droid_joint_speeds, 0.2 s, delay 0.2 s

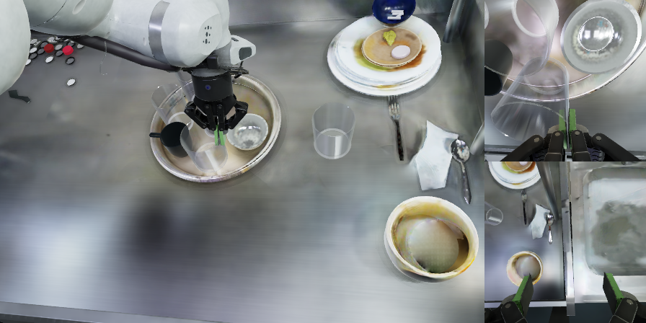R joints -3 -64 -7 -160 -3 125 -7, 346 -361 404, 49 0 -87, 1 -100 0, 87. L joints -4 19 -7 -121 4 127 -14, 511 218 100, -20 6 -98, 1 -100 -7, 5. Camera 0 -1 721, 57 21 -79, 13 -98 -17

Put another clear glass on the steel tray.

[0.00, 0.00, 0.00, 0.00, 0.00, 0.00, 0.00, 0.00, 0.00, 0.00, 0.00, 0.00, 0.00, 0.00, 0.00, 1.00]
